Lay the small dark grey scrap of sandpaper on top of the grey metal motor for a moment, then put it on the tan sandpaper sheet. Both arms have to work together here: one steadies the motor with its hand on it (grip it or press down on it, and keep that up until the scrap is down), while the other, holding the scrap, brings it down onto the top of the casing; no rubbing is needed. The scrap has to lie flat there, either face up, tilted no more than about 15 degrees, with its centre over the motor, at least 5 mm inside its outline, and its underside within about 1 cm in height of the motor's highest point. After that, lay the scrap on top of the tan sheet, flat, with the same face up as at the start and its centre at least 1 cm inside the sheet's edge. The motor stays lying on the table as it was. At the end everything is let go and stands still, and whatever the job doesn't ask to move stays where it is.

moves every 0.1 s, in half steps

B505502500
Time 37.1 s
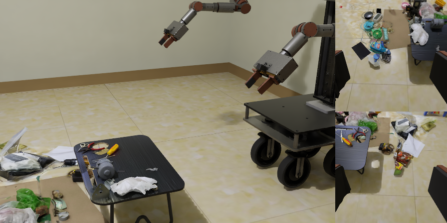C520 R493606803433569474463498593072e614559853 L577606589431567473464500593072e702558633 E500552

R509508499 B509503500
R509508499 B514505500
R506504500 B517506500
R506504500 B518507500
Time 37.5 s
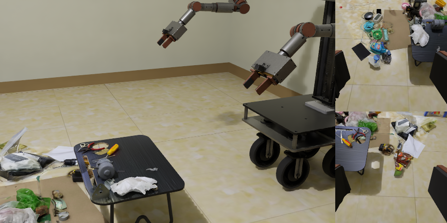C520 R491606801433569474463498593072e611559851 L575606587431567473464500593072e699558631 E500552

R506504500 B518507500
R504502500 B518507500
B518507500
B518507500
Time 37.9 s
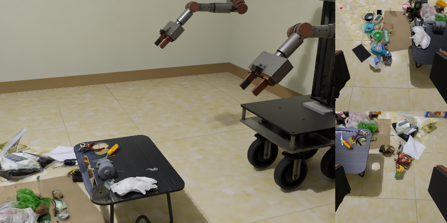C520 R487606798433569474463498593072e608559848 L571606584431567473464500593072e696558628 E500552

B518507500
B518507500
B518507500
B518507500
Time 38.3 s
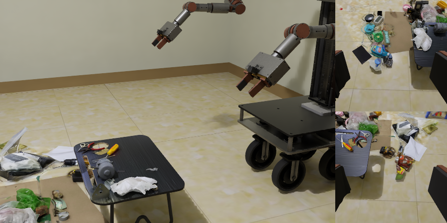C520 R484606794433569474463498593072e604559845 L568606581431567473464500593072e692558624 E500552

B518507500
B518507500
B519507500
B519507500
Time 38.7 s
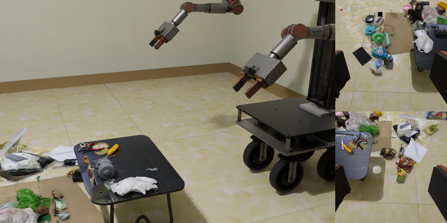C520 R480606791433569474463498593072e600559841 L564606577431567473464500593072e688558621 E500552

B519507500
B518507500
B518507500
B518507500
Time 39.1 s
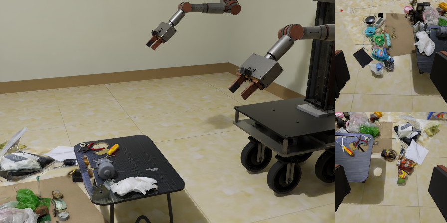C520 R476606788433569474463498593072e597559838 L560606574431567473464500593072e685558618 E500552

B518507500
B518507500
B518507500
B518507500
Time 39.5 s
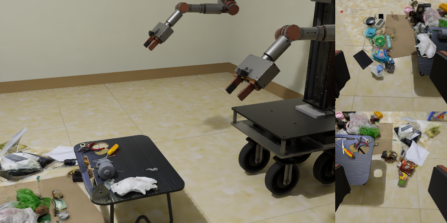C520 R472606784433569474463498593072e593559835 L556606571431567473464500593072e681558615 E500552

B518507500
B518507500
B518507500
B518507500
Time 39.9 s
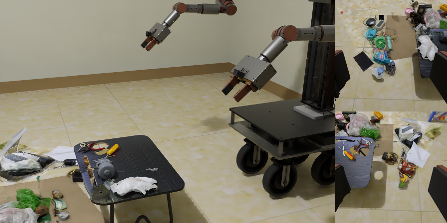C520 R469606781433569474463498593072e589559831 L553606568431567473464500593072e677558611 E500552

B518507500
B518507500
B518507500
B518507500
